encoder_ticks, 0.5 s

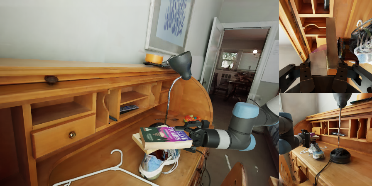R joints -215 -66 123 -57 17 -89, 590 39 182, 79 61 0, -1 1 -100, 45. Camera 446 536 465, 56 -79 -25, -80 -59 11
-397,1298,3444,1403,2244,1033,45

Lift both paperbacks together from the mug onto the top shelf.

-365,1101,3390,1652,2341,1024,5
